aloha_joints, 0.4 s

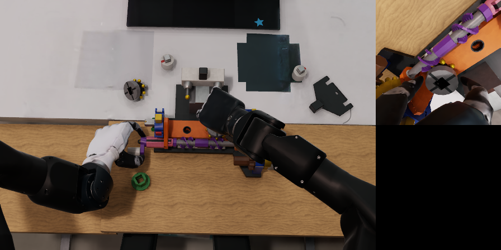R joints -67 -25 66 14 -45 -6 38, 506 -39 69, 8 -13 -99, 62 78 -5, 54, tips 11 86 165, 12 157 178, -5 100 117, -19 108 113, -38 117 111. L joints -84 40 -124 -17 -80 13 63, 452 122 53, 8 -57 -82, 99 10 2, 37, tips 10 99 159, 11 160 162, 26 112 111, 34 109 111, 57 108 108. Camera 119 -9 1117, 35 3 -94, 10 -100 0
[-1.470, 0.691, -2.169, -0.297, -1.391, 0.225, 1.094, 0.58, 0.010, 0.099, 0.159, 0.011, 0.160, 0.162, 0.026, 0.112, 0.111, 0.034, 0.109, 0.111, 0.057, 0.108, 0.108, -1.167, -0.431, 1.149, 0.251, -0.779, -0.100, 0.668, 0.82, 0.011, 0.086, 0.165, 0.012, 0.157, 0.178, -0.005, 0.100, 0.117, -0.019, 0.108, 0.113, -0.038, 0.117, 0.111]

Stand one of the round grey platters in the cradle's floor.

[-1.470, 0.691, -2.169, -0.297, -1.391, 0.225, 1.094, 0.37, 0.010, 0.098, 0.159, 0.011, 0.161, 0.162, 0.026, 0.113, 0.111, 0.034, 0.109, 0.111, 0.057, 0.108, 0.108, -1.168, -0.433, 1.148, 0.245, -0.785, -0.096, 0.668, 0.95, 0.011, 0.086, 0.165, 0.012, 0.157, 0.178, -0.005, 0.101, 0.117, -0.019, 0.108, 0.113, -0.038, 0.117, 0.111]
